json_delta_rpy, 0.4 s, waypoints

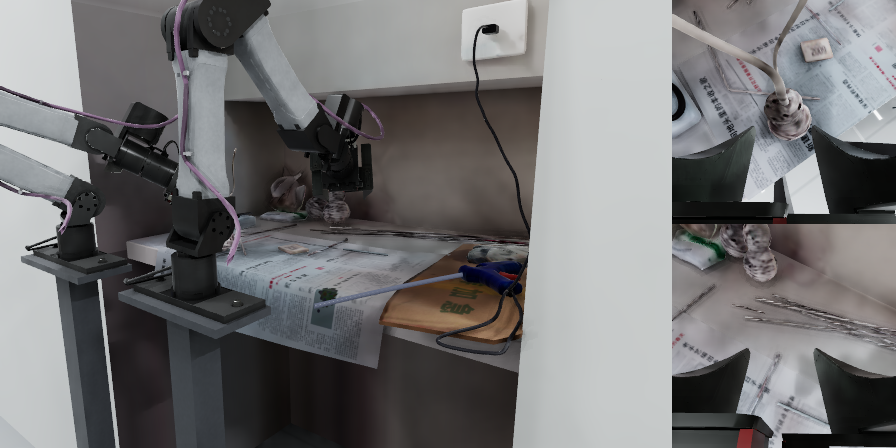R 430 -137 112, 82 44 -38, 50 -86 9, 75. L 212 62 86, 72 -50 -48, -54 -84 7, 66. Camera -408 -727 258, 79 58 -20, 59 -81 0

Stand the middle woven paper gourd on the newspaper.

{"right": {"position": {"x": 99.3, "y": 90.5, "z": -6.7}, "rotation": {"roll": -1.9, "pitch": -2.4, "yaw": 7.0}}, "left": {"position": {"x": -19.7, "y": 63.3, "z": 72.5}, "rotation": {"roll": 3.6, "pitch": 1.3, "yaw": 11.6}, "grip": 0.91}}
